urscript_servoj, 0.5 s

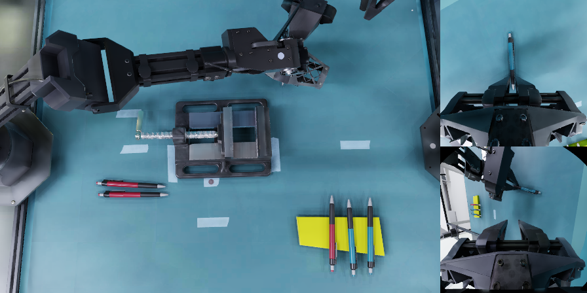R joints -66 8 18 30 85 -69, 239 -248 146, -48 34 -81, 86 0 -52, 27. L joints 12 53 -39 17 64 -61, 177 -116 17, 31 -14 -94, -40 -92 1, 9. Camera -156 1 782, 22 3 -98, -1 -100 -4
servoj([-1.1570, 0.1379, 0.3152, 0.5284, 1.4898, -1.2052]) # right
rq_move(159) # right
servoj([0.2121, 0.9205, -0.6850, 0.2980, 1.1180, -1.0659]) # left
rq_move(222) # left

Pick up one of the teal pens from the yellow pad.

rq_move(157) # right
servoj([0.2200, 0.8268, -0.6379, 0.2986, 1.1455, -0.8936]) # left
rq_move(255) # left
